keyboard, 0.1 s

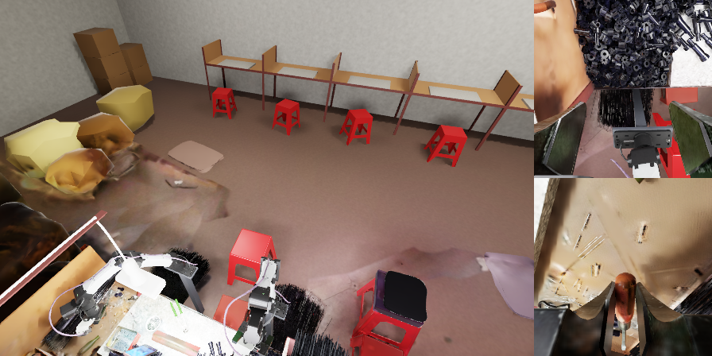R -904 1466 505, 3 98 -22, -99 0 -13, 20. L -53 1190 297, -18 86 -47, -91 3 40, 87. Camera 1500, 0 67 74, 100 0 0

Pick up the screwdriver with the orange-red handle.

R> d8 r4 w3 e4 x20
